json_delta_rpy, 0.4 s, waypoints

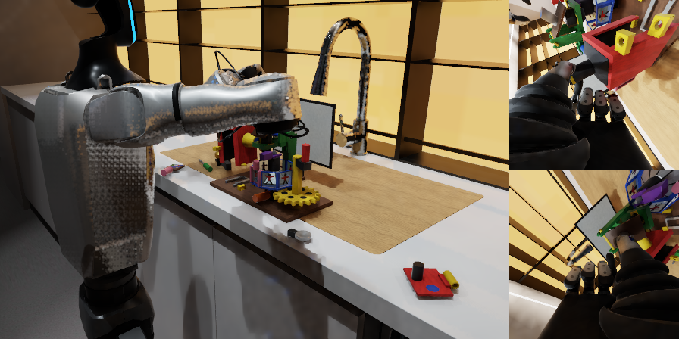R 335 -13 211, 69 0 -73, -52 -70 -49, 23, tips -6 -76 141, -4 -115 143, 3 -82 91, 19 -84 92, 32 -91 85. L 375 132 181, 14 -97 -19, 99 14 2, 21, tips -2 85 137, -1 121 139, 6 89 85, 19 95 85, 32 100 78. Camera -221 -670 378, 60 73 -33, 77 -64 0

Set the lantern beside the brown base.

{"right": {"position": {"x": 0.1, "y": -0.2, "z": -0.4}, "rotation": {"roll": 0.0, "pitch": -0.4, "yaw": 0.5}, "grip": 0.33, "thumb": {"thumb_x": 0.2, "thumb_y": -0.7, "thumb_z": -0.2}, "index": {"index_x": 0.2, "index_y": 0.7, "index_z": -0.2}}, "left": {"position": {"x": -10.2, "y": -12.4, "z": -14.0}, "rotation": {"roll": 2.1, "pitch": 0.7, "yaw": -4.2}, "grip": 0.00, "thumb": {"thumb_x": 0.0, "thumb_y": -0.1, "thumb_z": 0.0}, "middle": {"middle_x": 0.0, "middle_y": 0.0, "middle_z": 0.1}, "ring": {"ring_x": 0.0, "ring_y": 0.0, "ring_z": -0.1}}}
